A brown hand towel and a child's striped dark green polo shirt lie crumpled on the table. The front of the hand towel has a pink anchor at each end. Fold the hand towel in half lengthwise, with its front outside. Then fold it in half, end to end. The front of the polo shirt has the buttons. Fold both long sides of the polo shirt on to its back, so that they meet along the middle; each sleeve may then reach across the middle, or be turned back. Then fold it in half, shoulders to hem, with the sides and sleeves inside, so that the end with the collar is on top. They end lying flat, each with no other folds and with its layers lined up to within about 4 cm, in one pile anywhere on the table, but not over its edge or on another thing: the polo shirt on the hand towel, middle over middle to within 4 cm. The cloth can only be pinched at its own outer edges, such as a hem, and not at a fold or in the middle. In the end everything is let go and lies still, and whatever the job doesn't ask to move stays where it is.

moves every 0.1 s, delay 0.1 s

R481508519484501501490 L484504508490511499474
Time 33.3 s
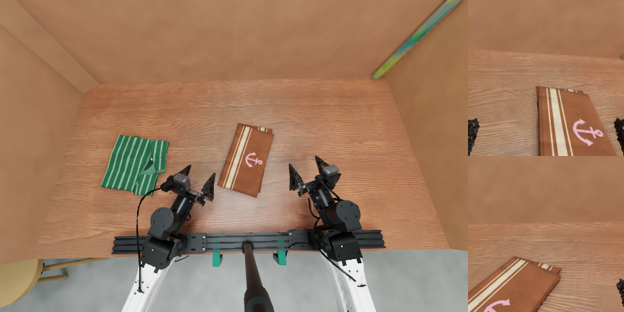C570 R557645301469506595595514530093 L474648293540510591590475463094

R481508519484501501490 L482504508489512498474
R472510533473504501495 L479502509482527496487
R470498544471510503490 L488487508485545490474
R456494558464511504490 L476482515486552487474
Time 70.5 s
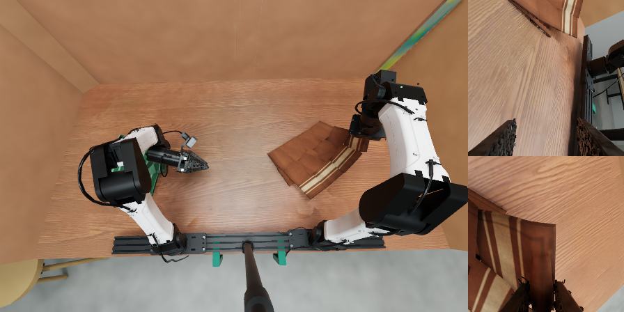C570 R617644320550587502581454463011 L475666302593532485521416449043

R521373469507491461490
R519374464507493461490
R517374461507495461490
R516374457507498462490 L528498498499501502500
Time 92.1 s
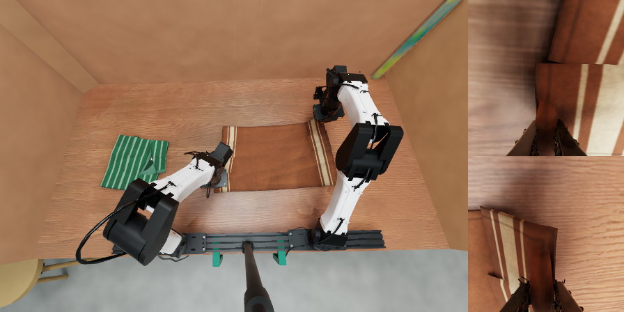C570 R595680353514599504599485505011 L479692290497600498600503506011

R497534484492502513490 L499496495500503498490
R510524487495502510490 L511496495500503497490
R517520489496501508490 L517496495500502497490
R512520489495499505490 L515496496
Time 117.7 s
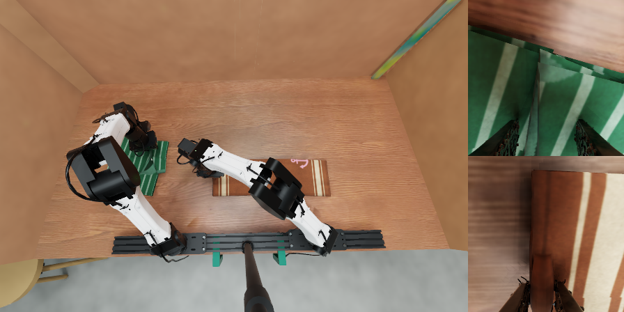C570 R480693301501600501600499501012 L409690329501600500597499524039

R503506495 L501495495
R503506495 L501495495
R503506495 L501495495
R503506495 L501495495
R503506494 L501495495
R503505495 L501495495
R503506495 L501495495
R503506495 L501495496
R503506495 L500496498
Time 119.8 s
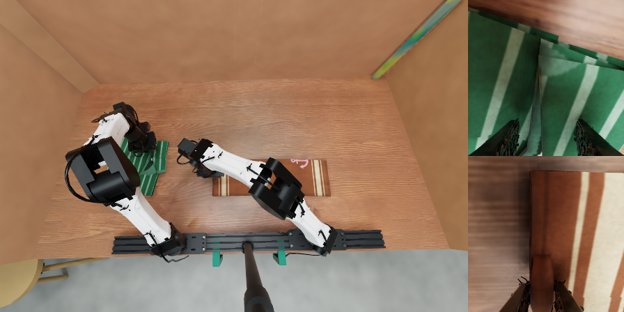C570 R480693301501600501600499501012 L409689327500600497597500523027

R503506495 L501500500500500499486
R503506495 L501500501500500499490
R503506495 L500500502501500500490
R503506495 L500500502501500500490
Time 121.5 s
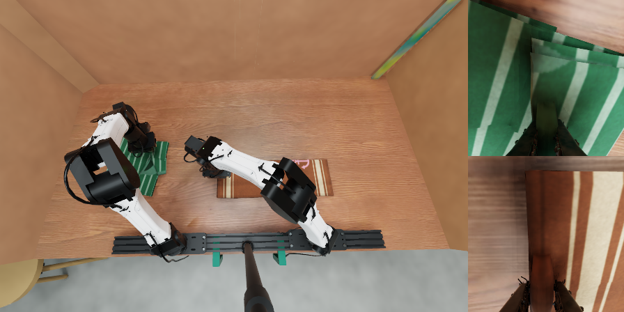C570 R487684299498600497600502500012 L410688325501600496597500523011

R536416500500499519490 L505479510
R545427497499497518490 L503483511503499501490
R550435496499497518490 L501487510503498501490
R557443495500496517490 L500492509502498501490
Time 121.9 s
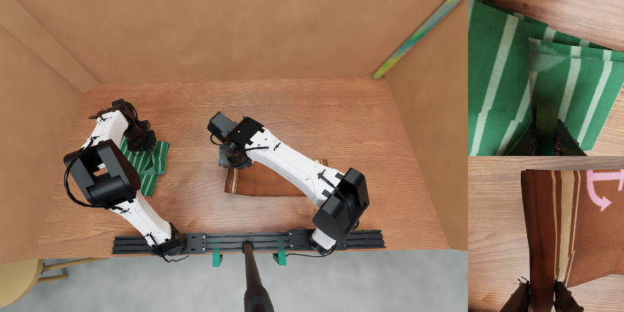C570 R501659301481598499598519497012 L412684325501600496598500522011

R559447494500495517490 L500493508
R563461493501494516490 L500493508
R565473494501494516490 L500494507
R568483493502493515490 L500496506
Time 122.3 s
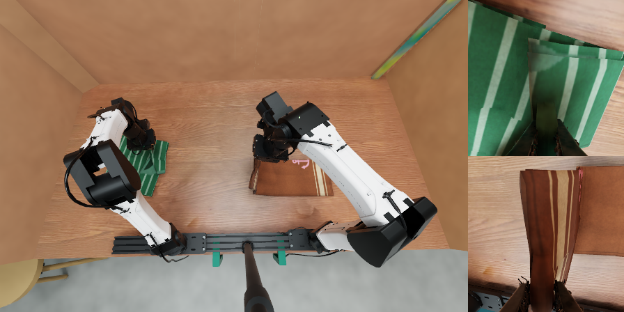C570 R524646301469595498595530494012 L412683326501600497597500523011

R567488493503492514490 L500498503
R566492493506491514490
R565494495508491514490
R565497496509491514490
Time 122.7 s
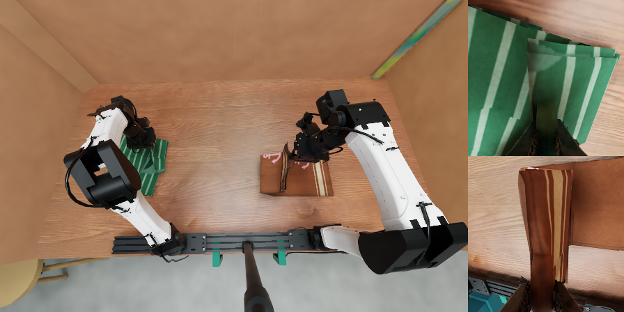C570 R551646301461592496591539489011 L412682327500600498597500524011

R564500497510491514490
R559516499509491515490
R556528501509491517490
R546541500508491519490
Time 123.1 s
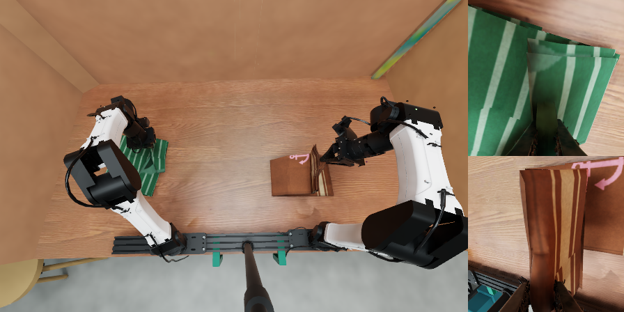C570 R576649300450587499586549489011 L412682327500600498597500524011

R540549500508491521490
R536554502509493522490
R536555503509496523490
R522533504509497516490
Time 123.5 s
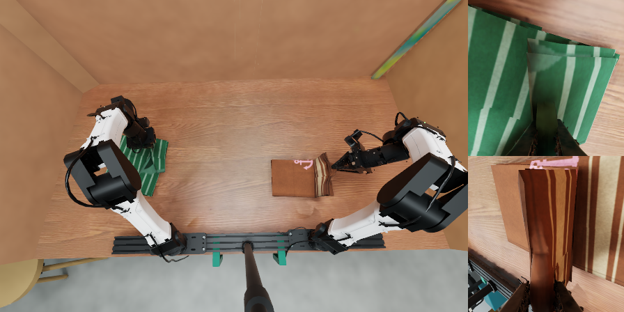C570 R591669298432574495574567491011 L412682327500600498597500524011

R511510509511498508490
R506495511511498501490
R504493511509499500490
R503493510507500500490
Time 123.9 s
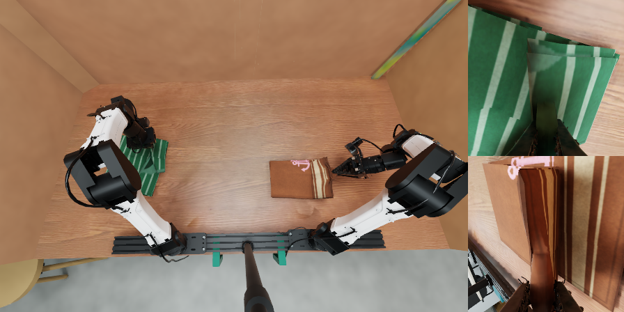C570 R595676297425566495566575494011 L412682327500600498597500524011

R503493510506501500490
R502494508505502500490
R501495505503502500490
R500496503
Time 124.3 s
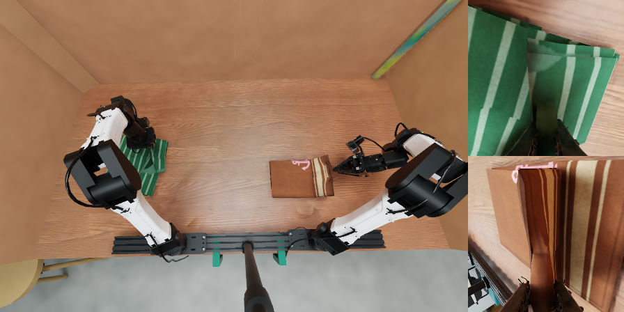C570 R596675299425566498566575498011 L412682327500600498597500524011

R500497502
R501497502
R501498501
R501498501
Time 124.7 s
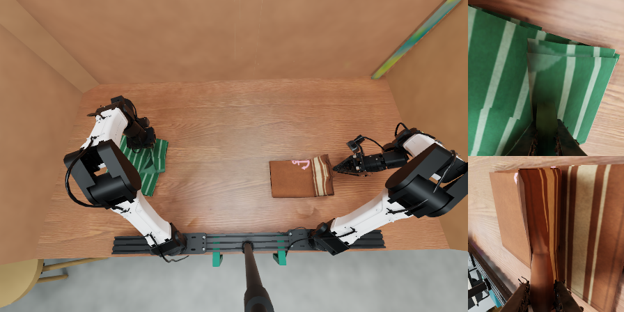C570 R595675299425566499566575498011 L412682327500600498597500524011

hold
hold
hold
hold
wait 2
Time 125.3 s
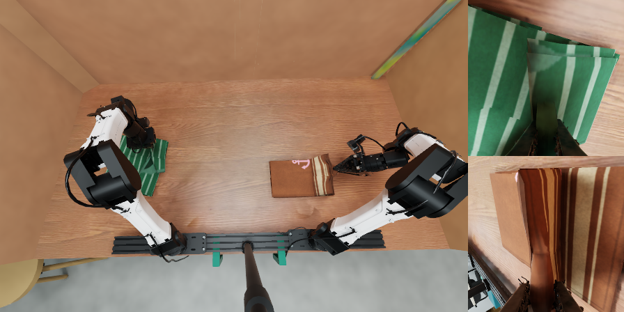C570 R596674300425566500566575498011 L412682327500600498597500524011

hold
R503500499500500499514 L500500500500500500518
R505500499 L500500500500500500518
R509501500500500495514 L500498500500500500525
R512501499500500493500 L500496500500500500512
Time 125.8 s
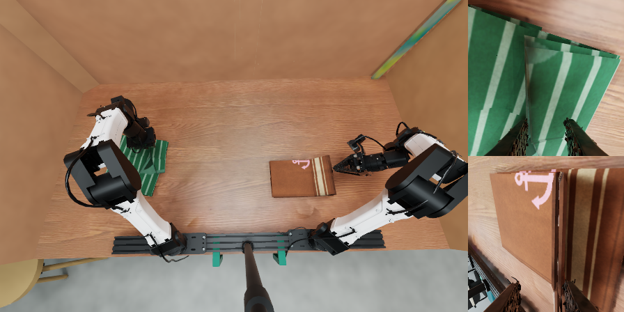C570 R596674300426567500567574499025 L412682327500600498597500524030

R517483498499500480514 L503494484500496500507
R521464497498501468513 L506491469501493500500
R489462500499504473508 L508488454501489500500
R455473503499507484500 L506485454502487501500
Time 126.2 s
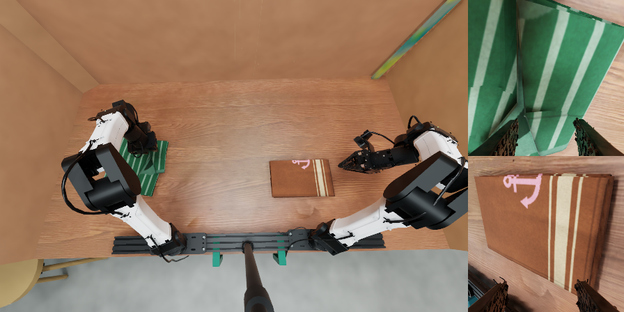C570 R600666301442581504581558502040 L415681320502600495597500525040

R425492500495510499500 L501490469502489501500
R414503497493513507500 L496496484502491501500
R412502500494515510500 L495501494501494500500
R410499500494516512500 L496502495500495500500
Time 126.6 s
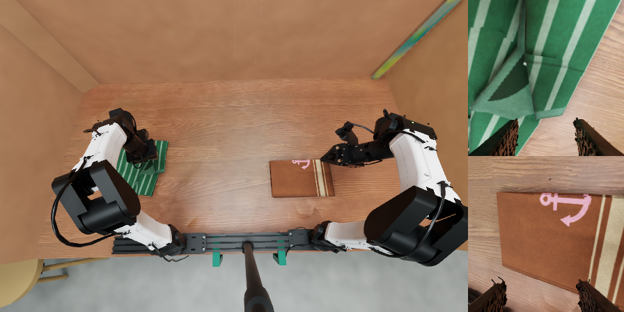C570 R578660304451587511587549504041 L417677312501600497595500532040

R410498500493517513500 L495501496501496500500
R411500498491518514500 L495501496501496500500
R413502496489519513500 L496500497501497500500
R415505495487519512500 L498498499
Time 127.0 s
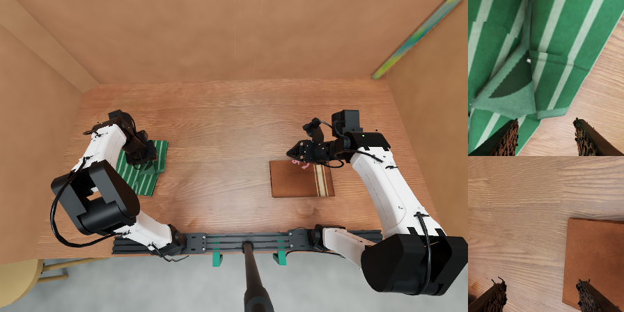C570 R547656309444580522582557504041 L416678311501600497594500534040

R419508495486519510500
R424512497486520507500
R428515501487521505500
R429520505488521504500
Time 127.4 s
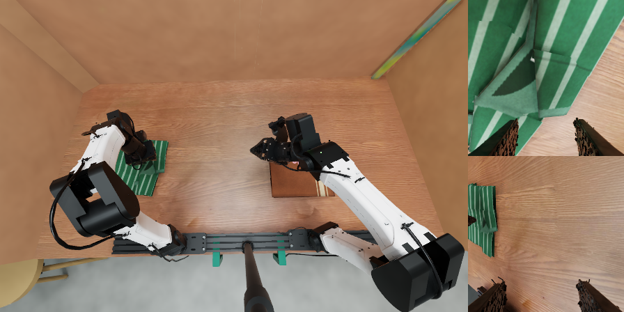C570 R515650309433570526572569500041 L416677311501600498594500535040

R459523508488518500500
R486517510491515497500
R503511513496512496500
R504509512498508497500
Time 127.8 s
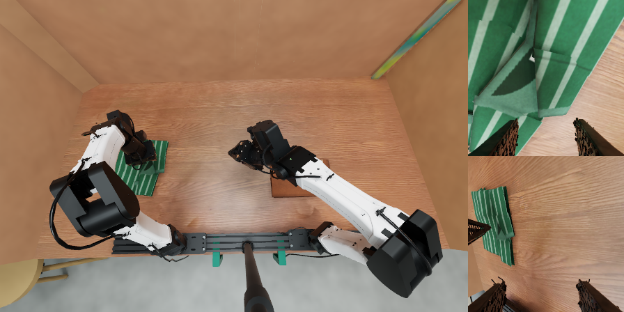C570 R500653308433570527569571485041 L416678311501600498593500535040

R504511509499505496500
R503511508499504497500
R502509506499503497500
R501506504
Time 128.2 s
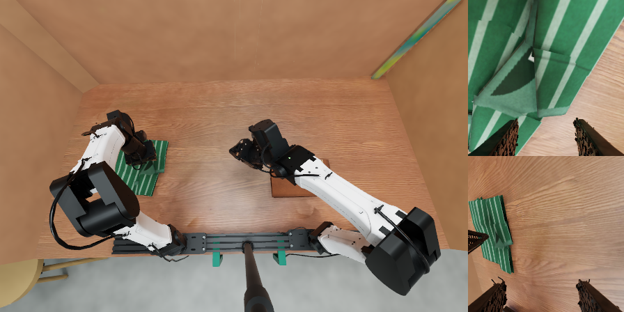C570 R500655310436571529569570481041 L416678311501600498593500536040

R500502503
hold
hold
hold
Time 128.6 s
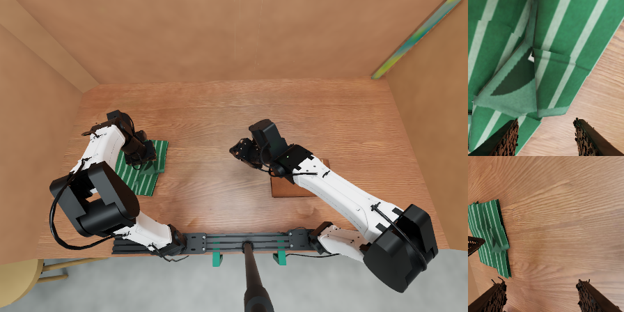C570 R501656311438572530570569480041 L416678311501600498593500536040

hold
L498515500500499500500
L496530500500498500500
L496537497498497499500
L498541494495497498500
L501537493494498498500
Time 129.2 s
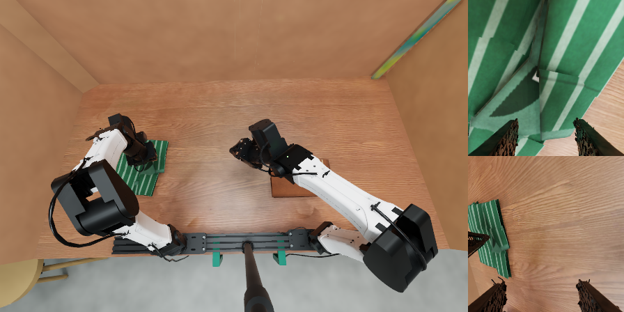C570 R501656311438572530570569480041 L414684312499600503593500537040

L502531493495499498500
L502521495496499498481
L502515495496499499481
L502512495496499499490
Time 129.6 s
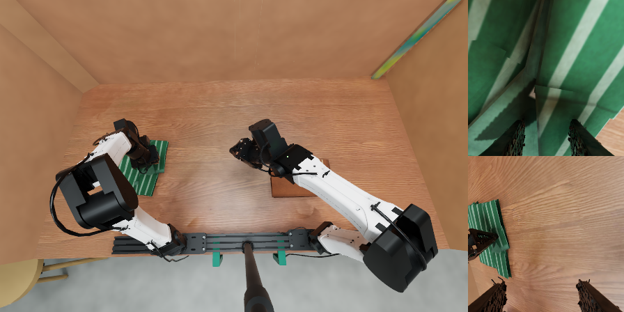C570 R501656311438572530570569480041 L414690312500600501593500538027

L502512495496499499500
L502511496496499499500
L502511496496500499500
L501510496497500499479
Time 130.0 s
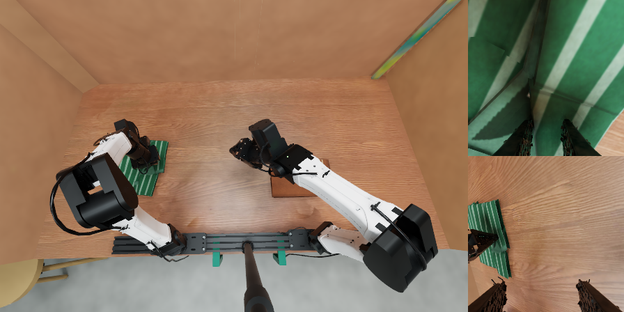C570 R501656311438572530570569480041 L414690312500600501592500538022

L501509497497500499479
L501509496497500499490
L501508496497500499490
L501508496497500499490
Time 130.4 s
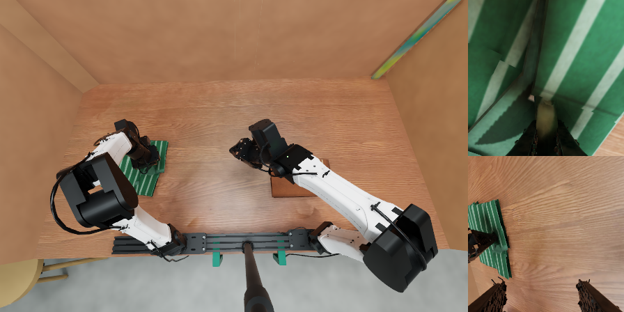C570 R501656311438572530570569480041 L414691312501600501592499539011

L501508496497500499490
L501508496497500499490
L501508496497500499490
L501508496497500499490
L501508496497500500490
L501508496497500500490
L501508496497500499490
L501508496497500499490
L501508496497500499490
L501508496497500499490
L499479495494507508490
L498451494491514516490
L493424499493520525490
L487403513500525531490
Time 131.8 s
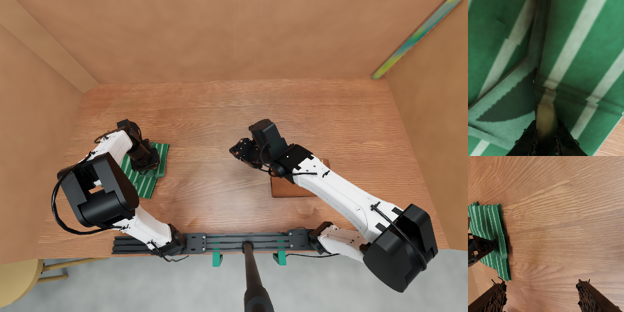C570 R501656311438572530570569480041 L415686306497599488594507533011

L483393515503527534490
L482394509502527535490
L482394504501527536490
L482391501501527537490
